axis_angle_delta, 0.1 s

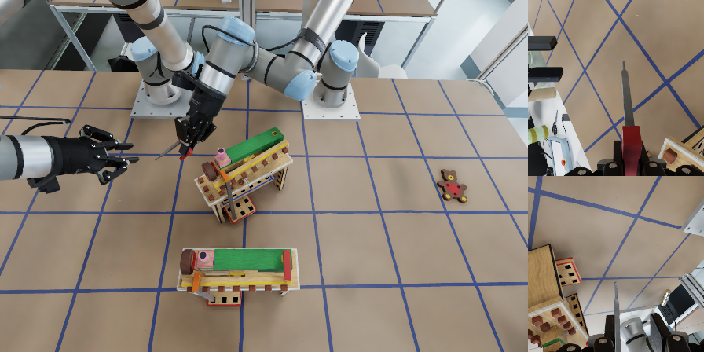R 512 -279 294, -54 47 -70, -83 -44 35, 34. L 488 -149 278, 54 -45 -71, -55 46 -70, 13. Camera 869 24 809, -50 5 -87, 2 100 4

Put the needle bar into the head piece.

right position: 0.1 -2.3 0.7
left position: -0.1 0.9 2.2; rotation: -0.65 -0.75 -0.14 0.2; gripper: 0.0
